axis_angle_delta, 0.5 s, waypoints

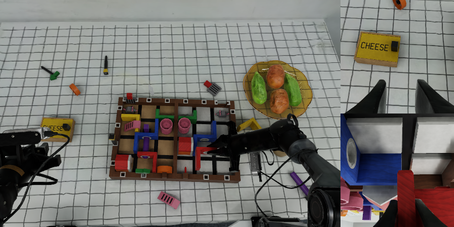R 228 -151 100, 6 70 -71, -100 7 -1, 12. L 206 301 234, 67 2 -74, 4 -100 0, 23. Camera 0 -2 866, 42 -3 -91, -4 -100 2

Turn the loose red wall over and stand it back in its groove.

right position: -0.5 0.2 -2.0; rotation: 0.06 1.00 -0.03 1.1; gripper: 0.0
left position: 0.0 0.0 0.0; rotation: 0.03 -1.00 -0.02 0.1; gripper: 2.3
